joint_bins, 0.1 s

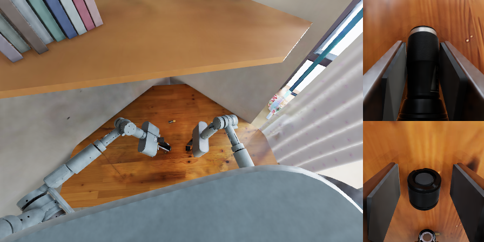R joints 105 -92 -94 -87 16 91 112, 362 -164 20, 8 30 -95, -96 28 0, 44. L joints -115 -93 147 -74 -43 67 58, 396 -33 28, -16 -54 -83, -96 28 0, 26. Base. Head -15 60. Camera 73 -16 856, 49 -15 -86, -25 -97 3

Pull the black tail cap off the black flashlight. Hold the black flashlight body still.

129 128 128 124 128 132 129 123 127 125 134 127 137 132 116 0 128 128 128 128 128
